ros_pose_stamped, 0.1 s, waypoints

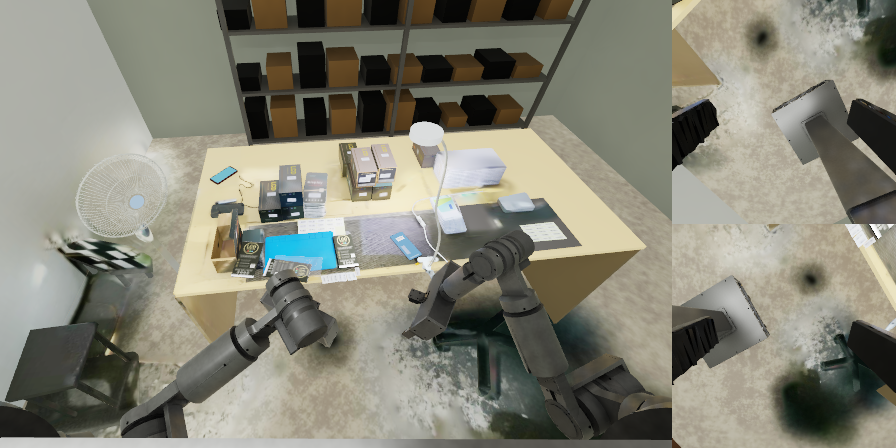R 437 -206 407, 13 23 -97, 87 -50 0, 96. L 405 63 392, 15 -9 -99, -50 -87 0, 96. Base. Camera 62 -4 1167, 68 0 -74, 0 -100 0
right_pose: {position: {x: 0.4369, y: -0.2061, z: 0.4072}, orientation: {x: -0.858, y: -0.497, z: -0.114, w: 0.065}}
right_gripper: {position: 0.0960}
left_pose: {position: {x: 0.4051, y: 0.0632, z: 0.3917}, orientation: {x: 0.963, y: -0.255, z: 0.083, w: 0.023}}
left_gripper: {position: 0.0960}
base: {forward: 0.0000, left: 0.0000, turn_left: 0.000}

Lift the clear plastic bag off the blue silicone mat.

right_pose: {position: {x: 0.4365, y: -0.2062, z: 0.4074}, orientation: {x: -0.858, y: -0.497, z: -0.114, w: 0.065}}
right_gripper: {position: 0.0959}
left_pose: {position: {x: 0.4050, y: 0.0636, z: 0.3915}, orientation: {x: 0.963, y: -0.253, z: 0.090, w: 0.024}}
base: {forward: 0.0080, left: 0.0060, turn_left: -0.004}
